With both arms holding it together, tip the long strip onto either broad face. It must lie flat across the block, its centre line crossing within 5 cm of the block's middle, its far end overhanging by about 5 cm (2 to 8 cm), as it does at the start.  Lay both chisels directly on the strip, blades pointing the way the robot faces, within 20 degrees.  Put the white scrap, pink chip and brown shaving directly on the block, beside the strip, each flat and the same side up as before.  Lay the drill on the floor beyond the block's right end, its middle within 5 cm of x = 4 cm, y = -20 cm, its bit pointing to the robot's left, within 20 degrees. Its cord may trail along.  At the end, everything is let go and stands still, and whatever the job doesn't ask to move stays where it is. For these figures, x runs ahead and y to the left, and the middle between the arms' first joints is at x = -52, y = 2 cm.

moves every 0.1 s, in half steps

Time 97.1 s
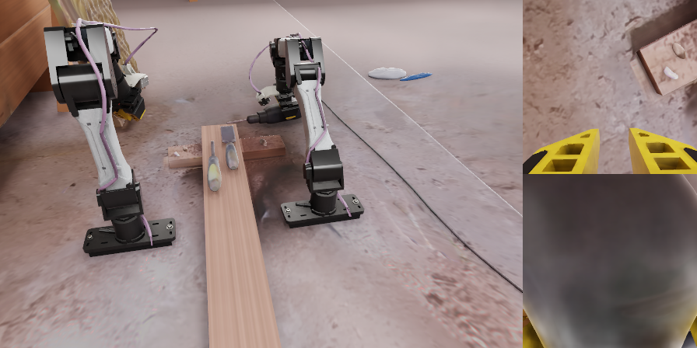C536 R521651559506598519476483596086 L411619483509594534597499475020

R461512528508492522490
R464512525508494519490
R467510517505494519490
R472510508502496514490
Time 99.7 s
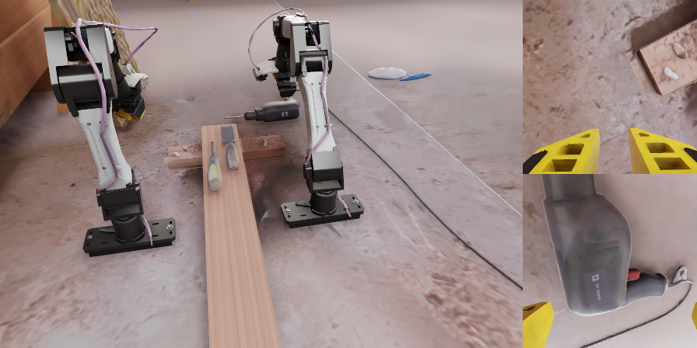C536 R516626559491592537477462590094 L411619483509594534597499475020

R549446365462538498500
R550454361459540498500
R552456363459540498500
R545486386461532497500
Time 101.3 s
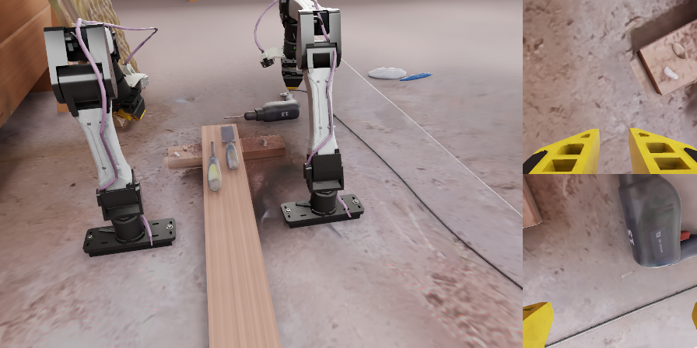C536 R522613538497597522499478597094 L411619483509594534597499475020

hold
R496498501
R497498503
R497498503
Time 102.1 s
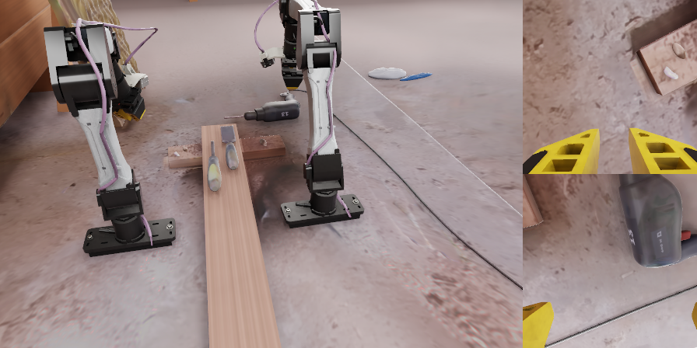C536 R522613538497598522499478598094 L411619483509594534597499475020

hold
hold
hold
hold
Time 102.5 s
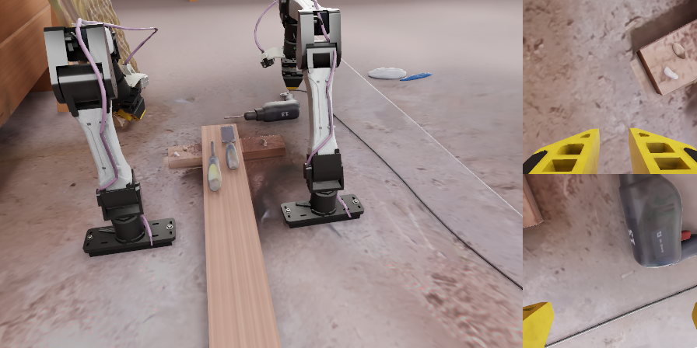C536 R522613538497598522499478598094 L411619483509594534597499475020

done
